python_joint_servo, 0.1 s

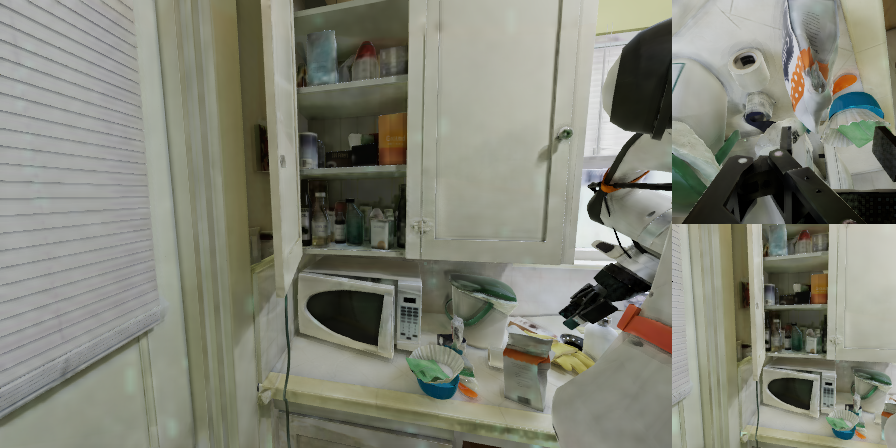R joints -29 -6 -49 -133 36 115 -121, 213 -423 240, 54 24 -81, -39 92 1, 62. Camera 14 369 550, 85 -51 -11, -52 -86 -1
arm.servo_j([-0.513, -0.104, -0.861, -2.322, 0.629, 2.013, -2.117])
arm.gripper.move(0.062)

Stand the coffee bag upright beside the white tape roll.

finish()
